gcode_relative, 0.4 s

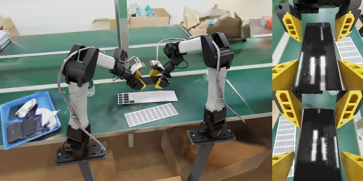R 329 -98 109, -5 69 -72, 100 7 -1, 93. L 327 -27 114, 3 -81 -58, -100 -5 2, 77. Camera -497 141 754, 76 -12 -64, -16 -99 0

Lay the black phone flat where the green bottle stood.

T1 G91 G1 X0.0 Y1.7 Z-0.1 A0.0 B-0.3 C-0.1 S69.3
T2 G91 G1 X0.0 Y0.0 Z0.0 A0.0 B0.0 C0.0 S65.7
